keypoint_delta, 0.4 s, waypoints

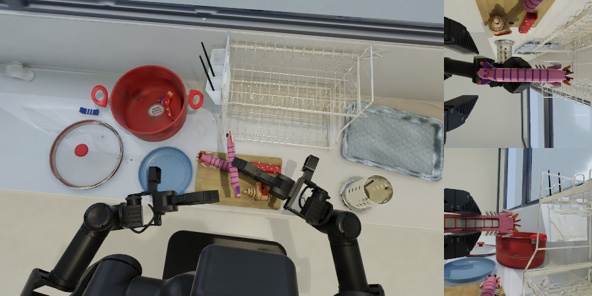R 43 830 204, -88 0 48, 2 100 3, 29. L -13 833 108, 99 -2 11, -2 -100 -3, 70. Camera 1019, 0 96 29, 100 0 0

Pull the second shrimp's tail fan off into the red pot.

R499500499501527500499469499 L515501506500496496499505498
